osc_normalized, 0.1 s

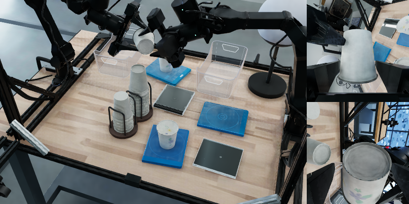R -92 53 326, 1 88 -48, -3 48 88, 73. L -61 81 318, 0 -94 -35, -34 33 -88, 69. Camera -977 -293 917, 70 26 -66, 34 -94 0

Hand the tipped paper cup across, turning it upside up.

[0.017, -0.085, 0.008, -0.004, 0.065, -0.027, -0.84, 0.000, 0.000, 0.000, 0.000, 0.000, 0.000, -0.67]
